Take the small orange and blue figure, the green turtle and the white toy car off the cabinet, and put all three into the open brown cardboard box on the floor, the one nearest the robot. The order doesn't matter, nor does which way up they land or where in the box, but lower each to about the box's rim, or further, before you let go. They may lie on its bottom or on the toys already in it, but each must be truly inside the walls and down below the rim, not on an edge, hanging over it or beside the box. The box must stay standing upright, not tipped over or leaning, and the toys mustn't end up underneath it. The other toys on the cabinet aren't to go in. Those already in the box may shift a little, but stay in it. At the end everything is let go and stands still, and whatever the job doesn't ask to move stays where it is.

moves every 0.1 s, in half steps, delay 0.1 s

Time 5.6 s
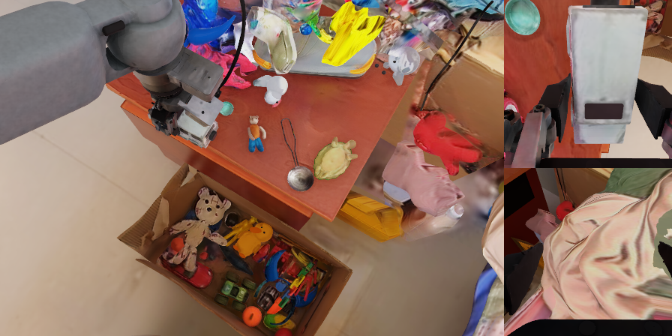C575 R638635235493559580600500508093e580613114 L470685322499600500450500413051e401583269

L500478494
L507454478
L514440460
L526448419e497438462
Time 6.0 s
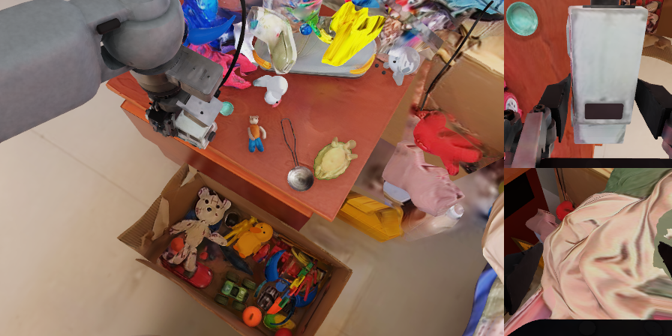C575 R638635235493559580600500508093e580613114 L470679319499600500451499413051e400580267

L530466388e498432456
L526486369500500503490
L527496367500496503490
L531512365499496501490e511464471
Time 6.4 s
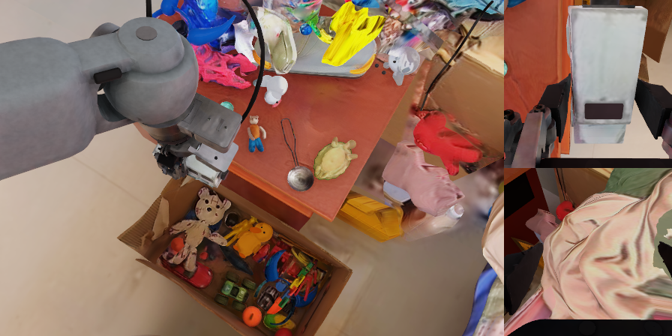C575 R638635235493559580600500508093e580613114 L476673297499600500454500411051e400569260

L531528368500498500490e542442448
L520566392500498503490
L511594414501496504490
L505620438498494504490e568516508
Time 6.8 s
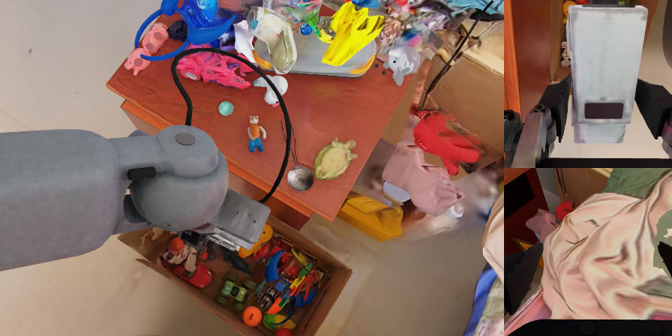C575 R638635235493559580600500508093e580613114 L484681273501600500457501410051e407562254

L502628452498494504490e568538524
L501634472499494501490
L502634479499496501490
L501636486499494501490e562576538
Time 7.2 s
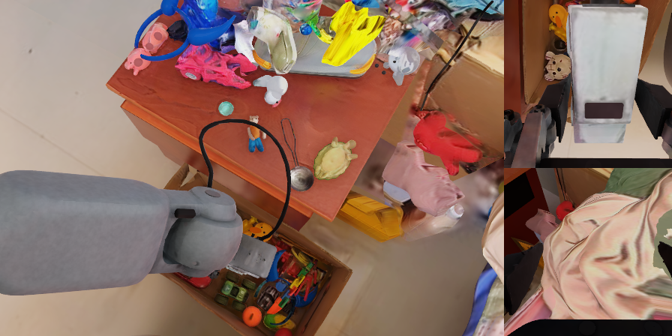C575 R638635235493559580600500508093e580613114 L485708265500600501461500408051e420571259

L503634492499492501490e562582532
L501632499499492501490
L506634497500492500490
L506634497500492500490
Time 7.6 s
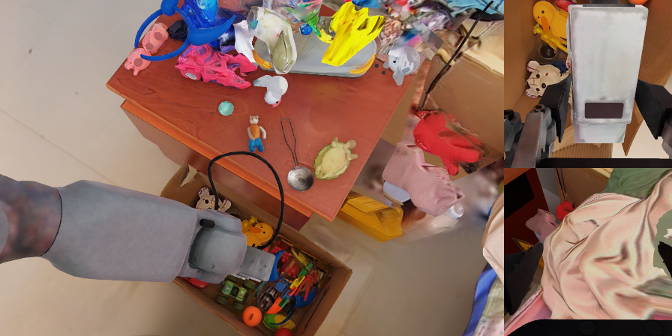C575 R638635235493559580600500508093e580613114 L486736263499600500466500406051e431589267

L507634496497494500490
L506634500500494500490e516630520
L508634503e508636514
L509632498
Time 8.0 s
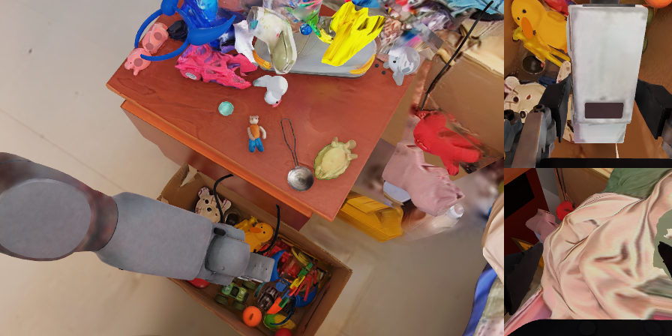C575 R638635235493559580600500508093e580613114 L487764262499600500470499405051e438613271

L511630500
L507610505
L504592504e502590485
L507558507501498499522e498562489
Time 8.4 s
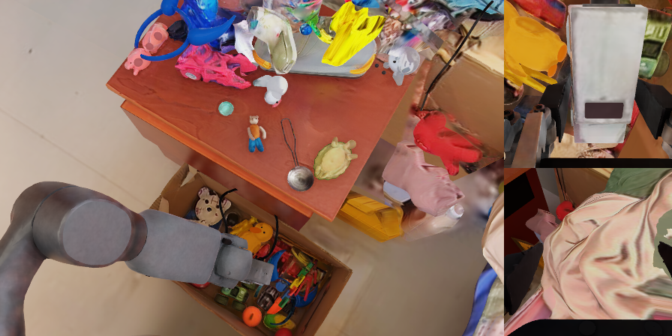C575 R638635235493559580600500508093e580613114 L488788261499600499470499405051e441636269

L506536503500498500522
L507514505500500500519
L504506502500500500507
L504500502
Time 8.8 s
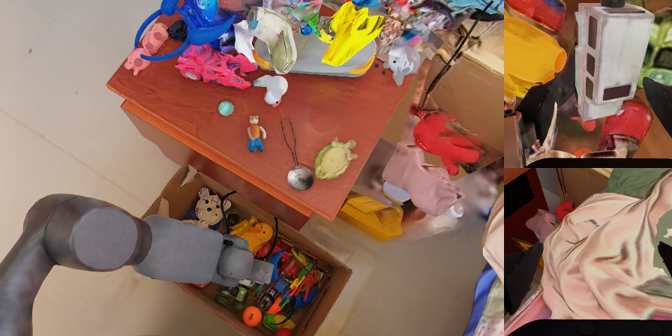C575 R638635235493559580600500508093e580613114 L488795262499600500470499404071e440644267

hold
hold
hold
hold
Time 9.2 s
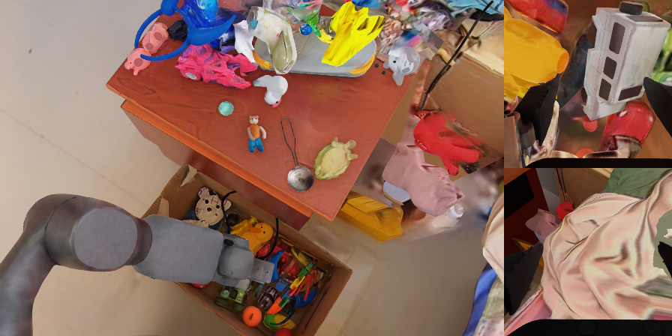C575 R638635235493559580600500508093e580613114 L488795262499600500470499405071e440643268

hold
L501486499
L500470500
L501432504
L500404506
L504378504
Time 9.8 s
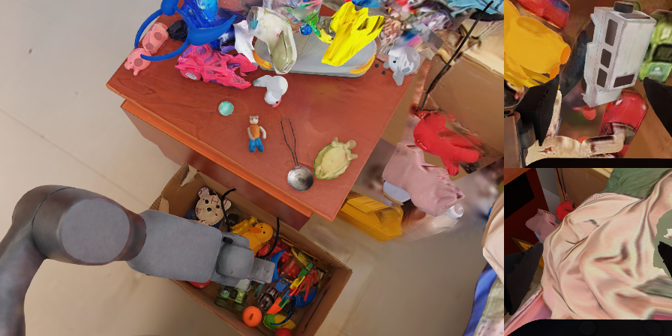C575 R638635235493559580600500508093e580613114 L488786262499600500470499404071e439636270

L500368500
L500364500501518499500
L499364499504534502500
L499364499504540504500
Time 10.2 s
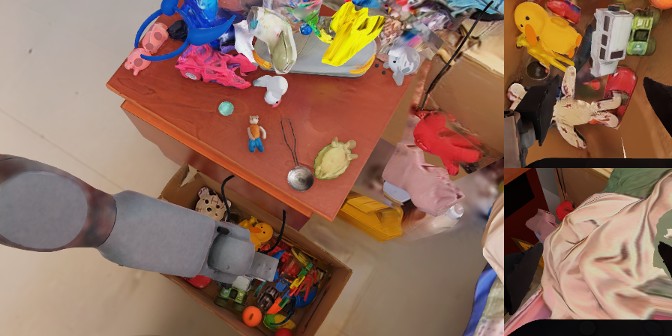C575 R638635235493559580600500508093e580613114 L489759264499600501463500407071e434613272

L499364501504544504500
L498366504506544503495
L496366504507544505495
L497366506507544505494
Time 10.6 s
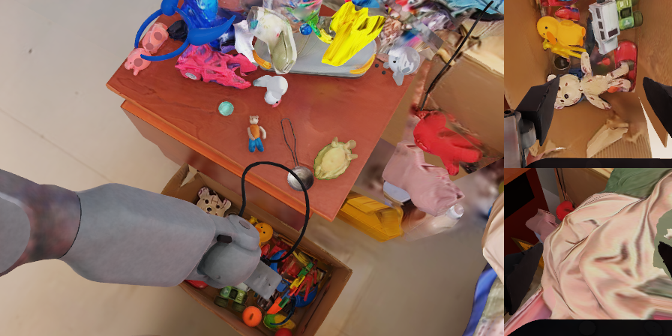C575 R638635235493559580600500508093e580613114 L489730264497600505435501424069e433587265

L500366508506544503500e451410461
L502368517506544503500e437430471
L508368523504542502500
L515372540507542502495
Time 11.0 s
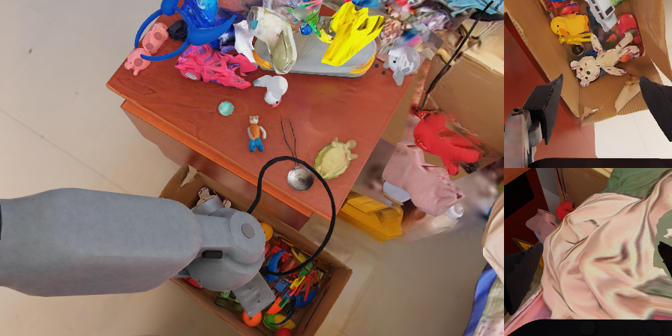C575 R638635235493559580600500508093e580613114 L489703267496599509414501450065e425569257

L519376556508542500495e444472489
L527390579507542502495e448502515
L534406593503542500500
L541436612504534499500
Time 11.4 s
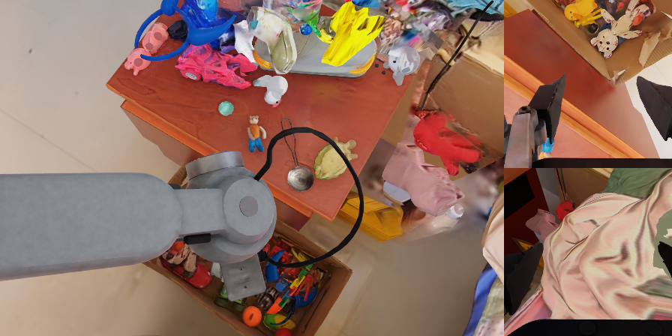C575 R638635235493559580600500508093e580613114 L493679279497599515402500482060e417564254

L542454625506526500500
L535480615503512500500e522556542
L533494603e524564543
L524502567
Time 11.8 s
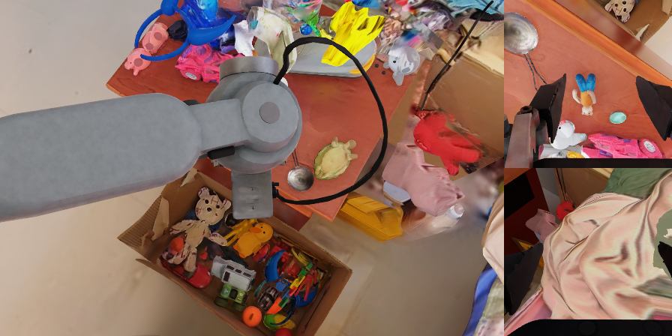C575 R638635235493559580600500508093e580613114 L500672302499598518400499498059e420570259

L517498542
L508496520
L501498507
hold
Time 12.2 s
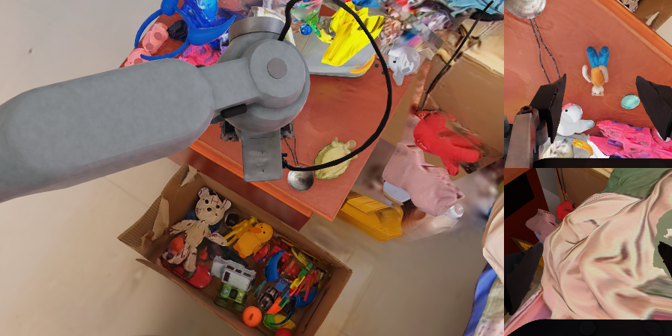C575 R638635235493559580600500508093e580613114 L503672309500598517400500497059e422575262

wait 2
L500512508
L498524515
L496546525
L497562532
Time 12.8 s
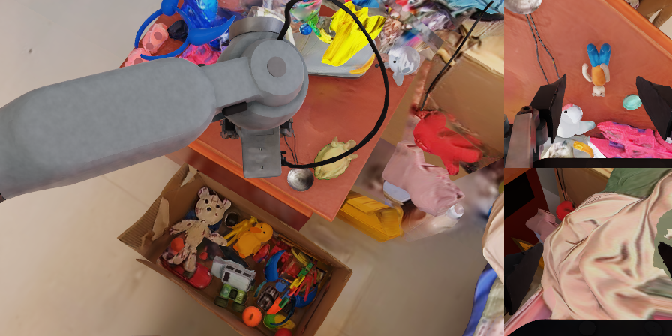C575 R638635235493559580600500508093e580613114 L503675312500598518400500497059e423578263

L496560525e507548526
L496548517e502544523
L501530507
L501520504
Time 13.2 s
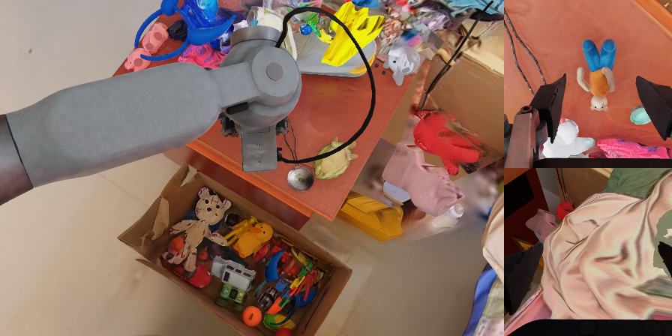C575 R638635235493559580600500508093e580613114 L502686316499598518400500497059e424585267

L501508504500500500460
L500504503501498501460
L499502501501498501460e495514507
L497502500499500501470e494514508
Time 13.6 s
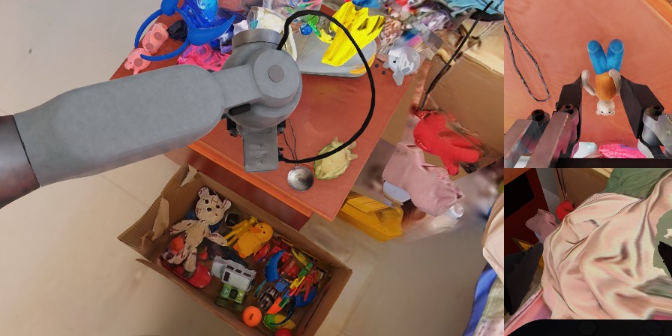C575 R638635235493559580600500508093e580613114 L503688317499598518400500497030e425586268

L500502497497500500472
L500502500500500500472
L500502500500500500472
hold
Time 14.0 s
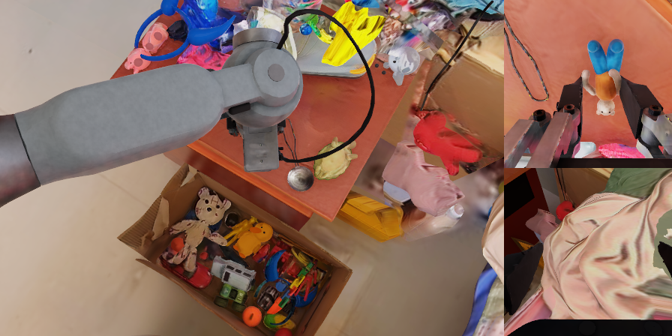C575 R638635235493559580600500508093e580613114 L503688317499598518400499497029e424587268

hold
L500490497
L500480494
L500456476
L500436459
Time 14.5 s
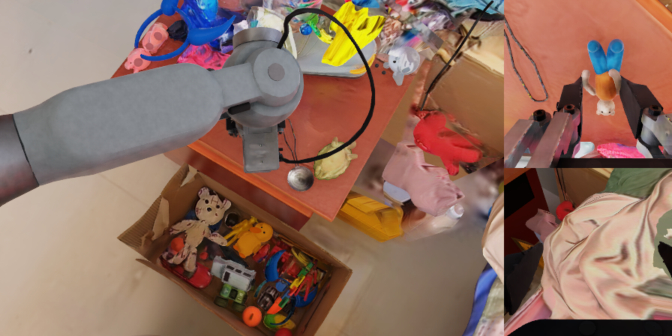C575 R638635235493559580600500508093e580613114 L502686315498599517400499496029e423586268

L500444421
L496462389
L491484367497506500490
L488496364496506498490
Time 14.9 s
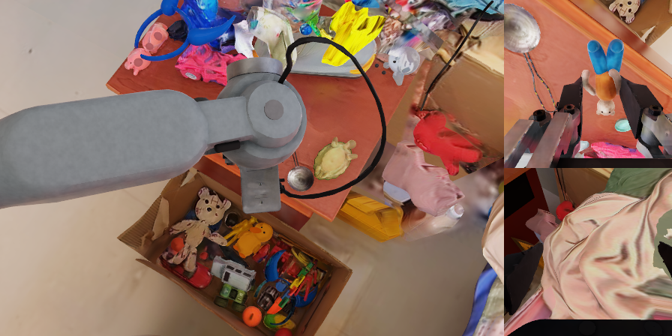C575 R638635235493559580600500508093e580613114 L501676298499598517400500496029e418578265

L488528372494504497490
L491554381496504496490e488508508
L491588405496504498490e502538523
L495610423496506498490
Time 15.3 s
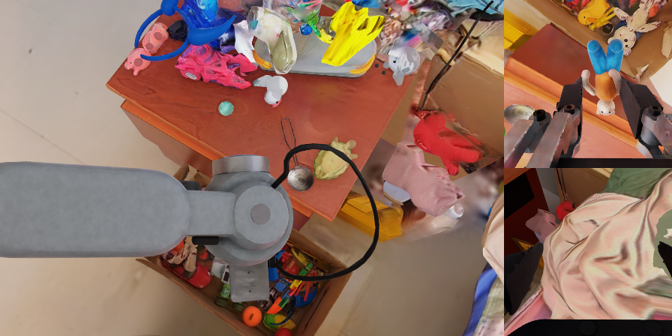C575 R638635235493559580600500508093e580613114 L500684274502599515400503497029e415576264

L496624449496504498490
L496628466494504500490
L495632483494502500490e518596538
L498630491494502497490e513608537
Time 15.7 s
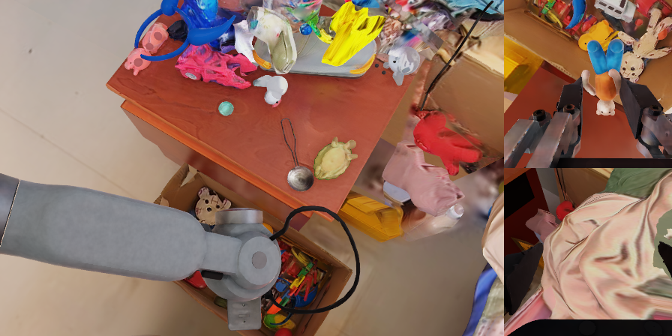C575 R638635235493559580600500508093e580613114 L500710265504599512400504500029e420589270

L505630493493500495490
L504628499
L503630500499500499490
L501632501e511614509
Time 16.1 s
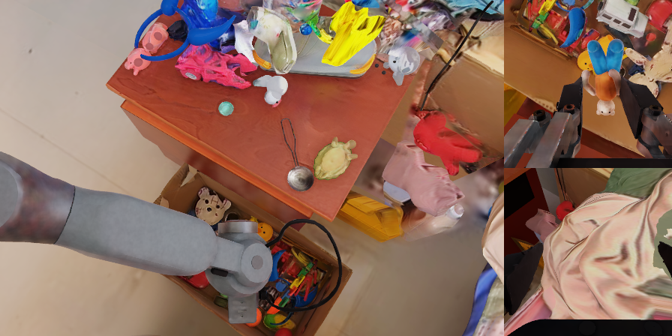C575 R638635235493559580600500508093e580613114 L500737263507599508400507501029e424610275

L501630504e506620503
L501626499
L507602505
L501588507
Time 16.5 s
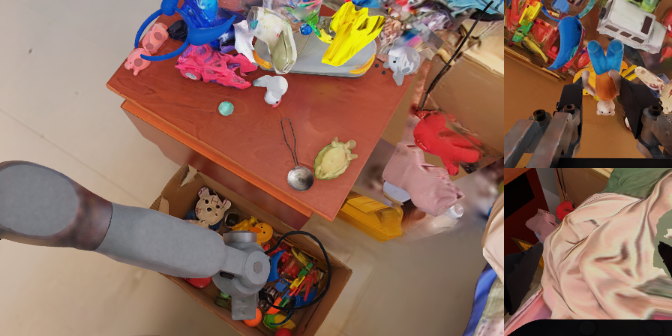C575 R638635235493559580600500508093e580613114 L501763262507599508400507501029e428631275

L504556510500500500524
L501534507500500500524e497534494
L504512510501498499521e494520497
L501504504500498500508
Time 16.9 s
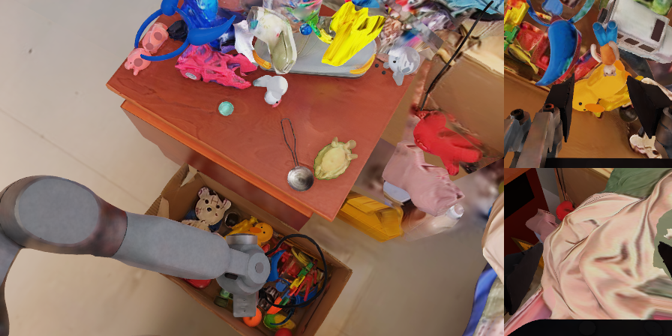C575 R638635235493559580600500508093e580613114 L501774262507599507400507502048e430640273

L504498507
L503498506
L503498503
L503498503
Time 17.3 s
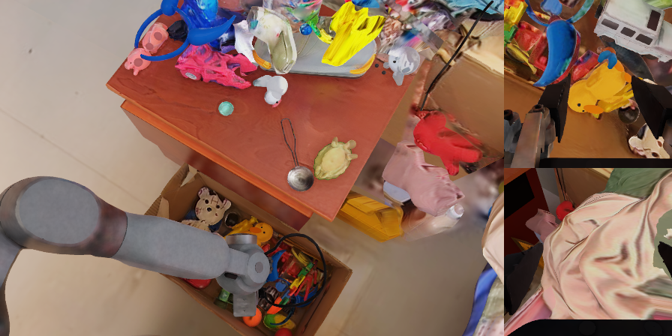C575 R638635235493559580600500508093e580613114 L501775262507599508400507501052e430640273

L503498503
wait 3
L501484501
L501470501
L504432502
L500404500
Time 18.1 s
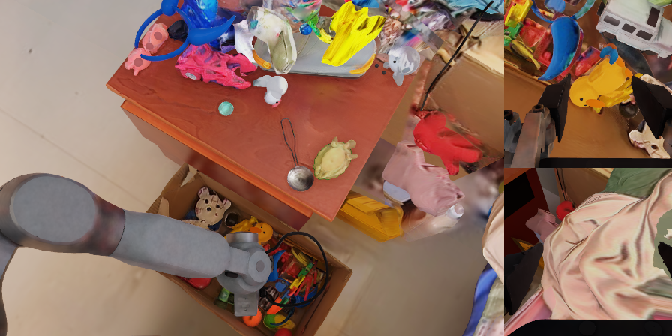C575 R638635235493559580600500508093e580613114 L501770263506599508400506501052e429637273

L507378502503504497500
L504370499506510497500e461428514
L504366496510522496500e460424510
L504366496516530494500
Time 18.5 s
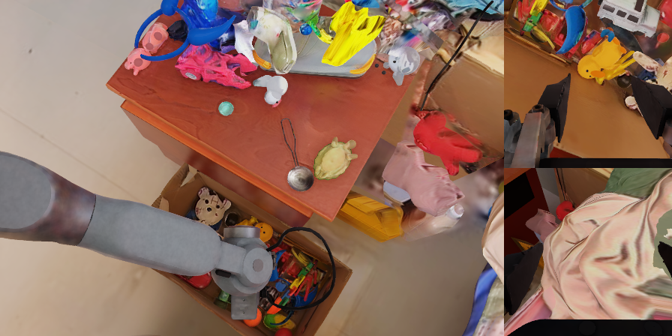C575 R638635235493559580600500508093e580613114 L502745264508599511400507506052e423621276

L504366496519534494508
L502366496520536495508
L506366503520536495510
L510366507520534495507e454430485
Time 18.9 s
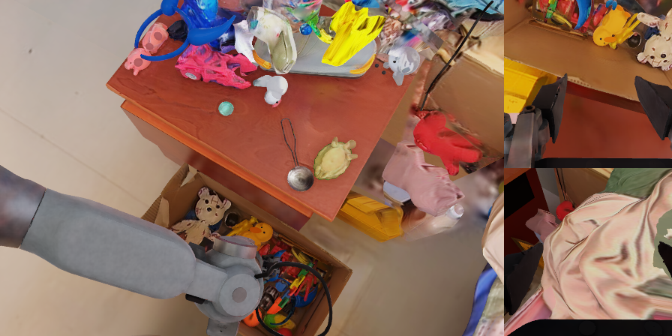C575 R638635235493559580600500508093e580613114 L503717264515596521405508531059e416602275

L518370519521532494509e454440485
L527374524519534494506
L541382544519534494508
L550390560520532492506
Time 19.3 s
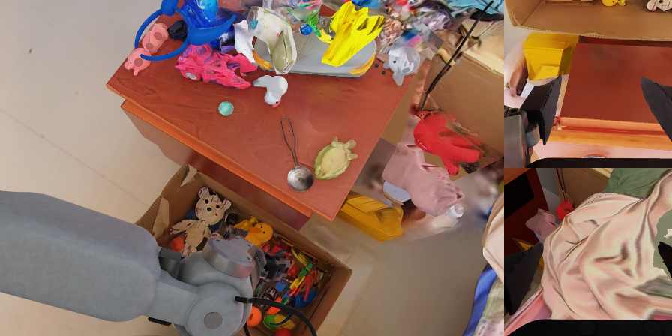C575 R638635235493559580600500508093e580613114 L507691268525592530417505555068e409589272

L563414580520528492505
L574432592519526494500
L569462589510512496500
L562480582
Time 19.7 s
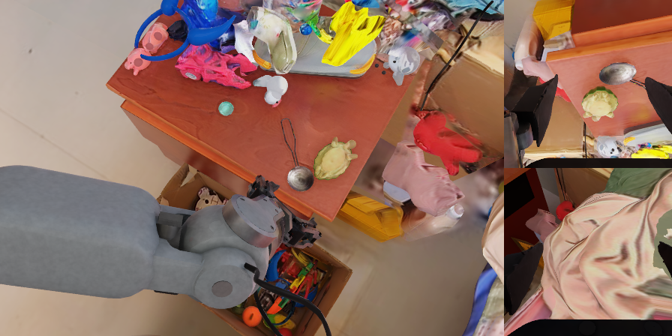C575 R638635235493559580600500508093e580613114 L521675284536587535430500572073e408584269

L544496557
L528500539
L511502517e508516506
L503504506e500512506
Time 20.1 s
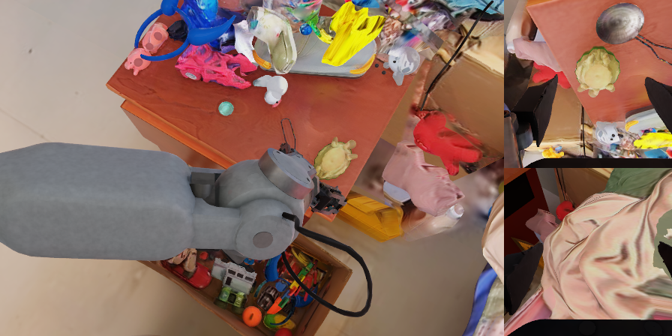C575 R638635235493559580600500508093e580613114 L529673294536586536430500571073e414586270

hold
hold
hold
L504508507
L509514513
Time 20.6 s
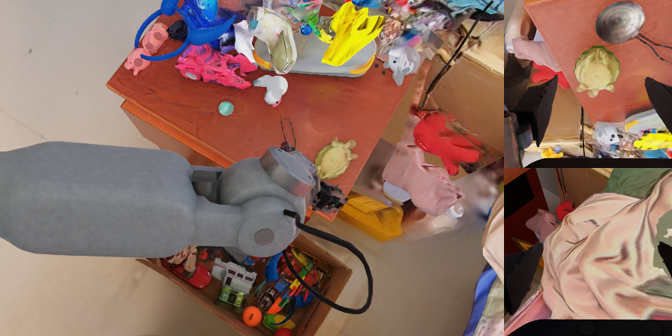C575 R638635235493559580600500508093e580613114 L529673294536586536430500571073e415588270

L520530522499502501500
L527542532
L526546534499502501500
L523544531
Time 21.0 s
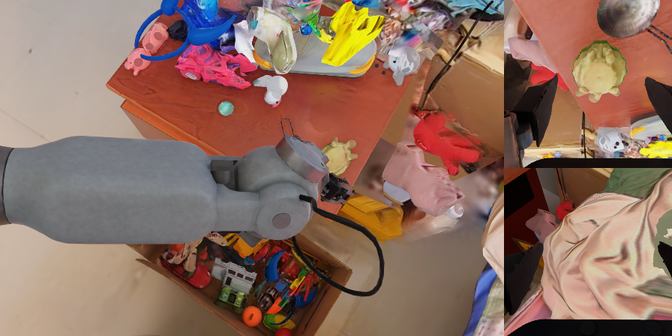C575 R638635235493559580600500508093e580613114 L534679299537586534431500573073e419592271

L516538523
L512532516
L507522510
L503516506
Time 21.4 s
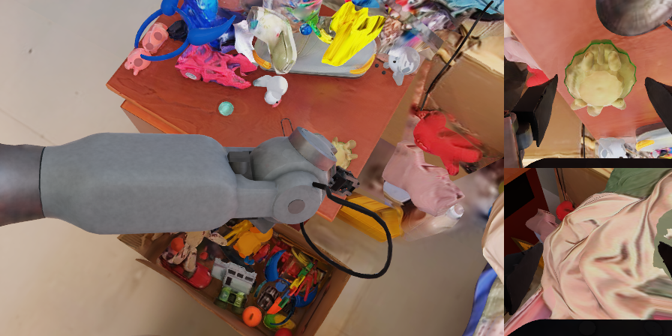C575 R638635235493559580600500508093e580613114 L537686303537587534431500573073e423596272

L501508504501500501460
L501504501501500501460e500514506
L500502500500500500460e497514506
L499502499499500499460
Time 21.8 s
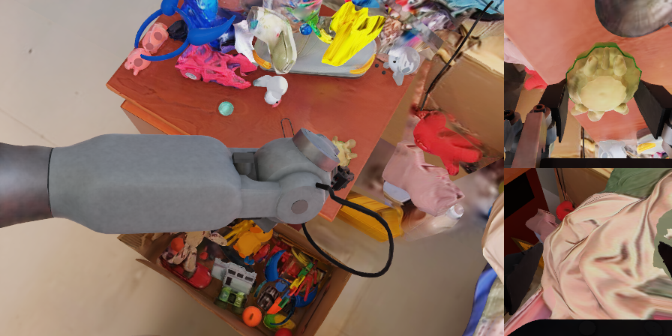C575 R638635235493559580600500508093e580613114 L538687303536586535431499573051e424598272

L497502500500500500460
L500502497500500500460
hold
L497490497
L496480496
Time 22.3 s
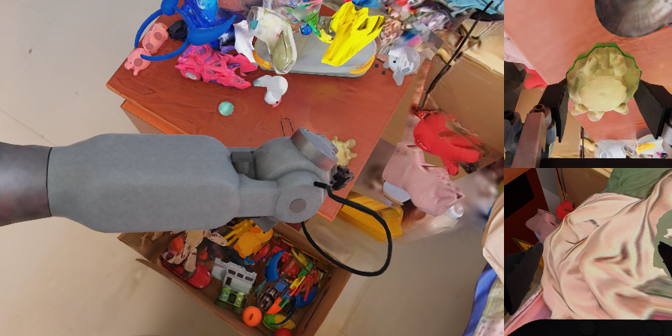C575 R638635235493559580600500508093e580613114 L538687303536586535431500573051e423598273

L481454485
L467436473
L439444445499498499490
L415466420497496500490
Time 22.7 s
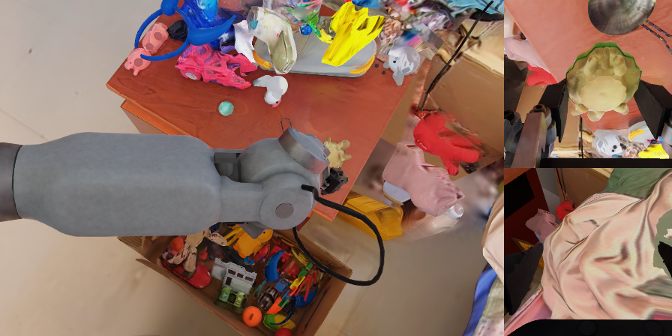C575 R638635235493559580600500508093e580613114 L532679299536587535430500572051e417593272

L402486405490486504490
L402494400486476505490
L407520409484474504490
L410546414483474505490
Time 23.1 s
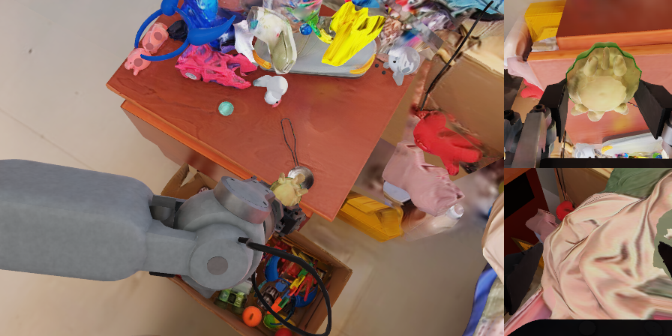C575 R638635235493559580600500508093e580613114 L512676282529590532420504560051e404588271

L423586432481472506490
L441612448481472506490
L456630464480470508490
L471632475481470506490
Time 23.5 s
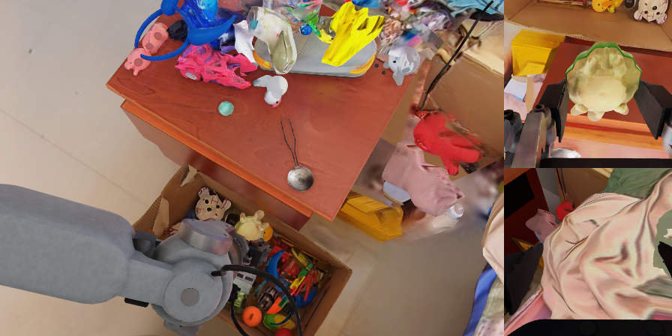C575 R638635235493559580600500508093e580613114 L498695270520595526409508541051e401594273

L482636487481468506490
L487636495480468505490
L493634501480468505490
L493636504481468506490
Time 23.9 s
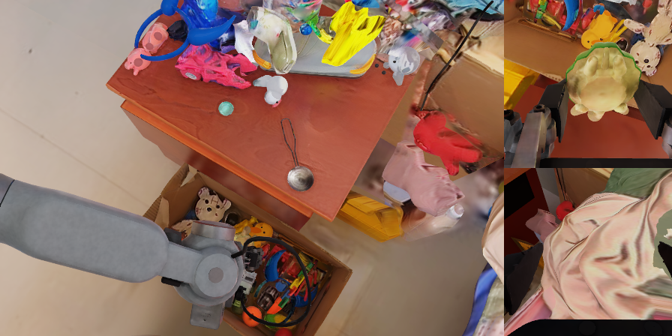C575 R638635235493559580600500508093e580613114 L495723267512598515402509518051e407610277

L496636504487474504490
L494636505490480504490
L493634504496490504490
L494632508
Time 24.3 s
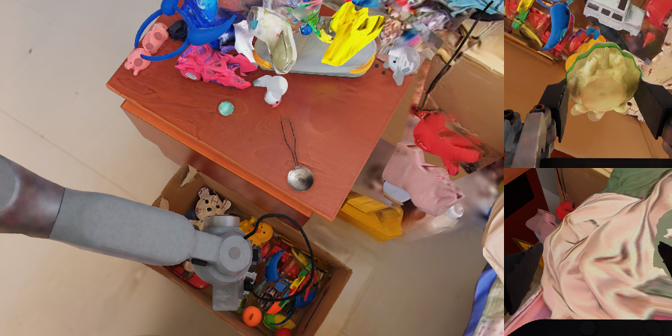C575 R638635235493559580600500508093e580613114 L494751266507599507400507502051e413628278

L493612504
L494594505
L498562507500498500522
L497538506500498500522e520508495
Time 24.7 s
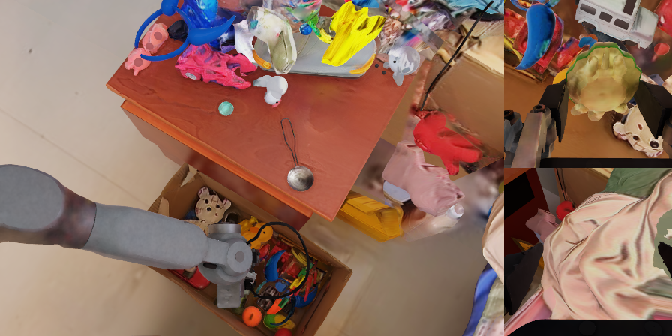C575 R638635235493559580600500508093e580613114 L493772266507600507400507501052e418641275

L500516508501500499519e517492498
L500502508503500500507
L500498508
L501498504
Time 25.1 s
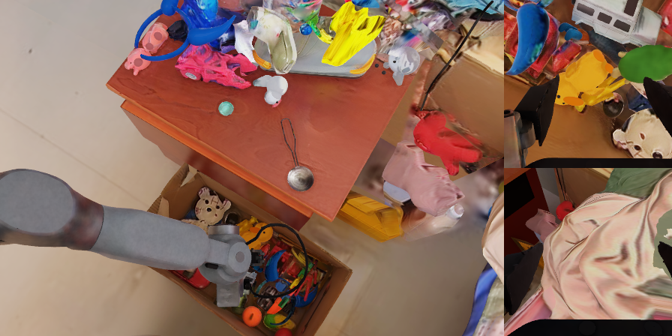C575 R638635235493559580600500508093e580613114 L493776267507599507400507501071e420642275

hold
hold
hold
hold
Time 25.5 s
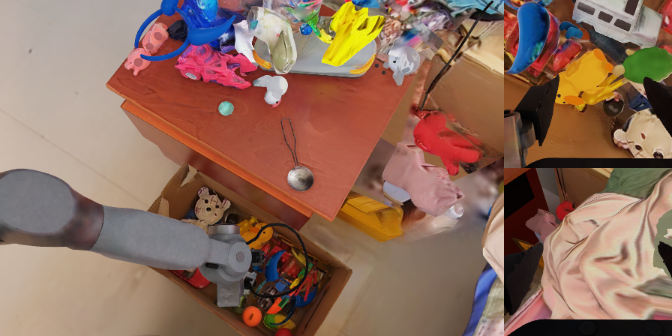C575 R638635235493559580600500508093e580613114 L493776267507599508400507501071e420642275

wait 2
L500486500
L500474500
L501438499
L502410496
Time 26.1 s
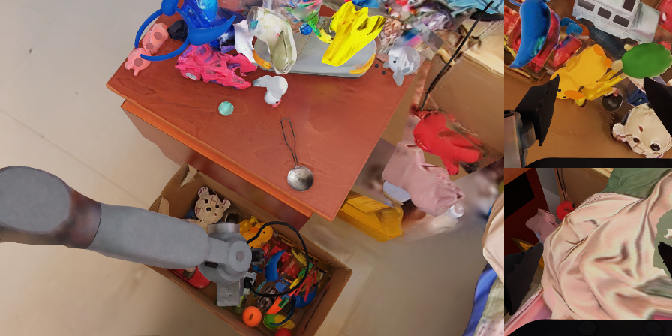C575 R638635235493559580600500508093e580613114 L492771268506599508400506500071e419638275

L506386497
L503378492
L495376488
L488376484
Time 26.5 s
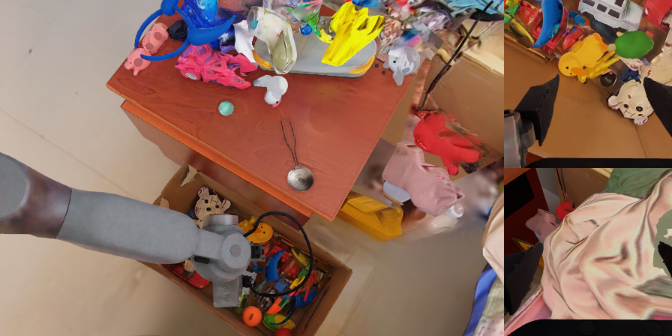C575 R638635235493559580600500508093e580613114 L492749268506599508400506500071e413625278

L477396481
L475412479
L477444481
L488464487
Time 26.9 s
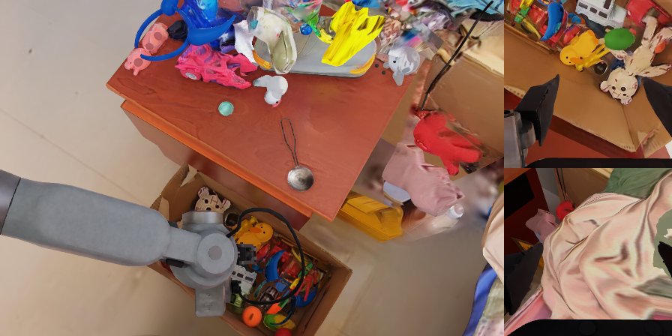C575 R638635235493559580600500508093e580613114 L488729265507599508400507500071e405612278

L493486490
L499494496
hold
hold
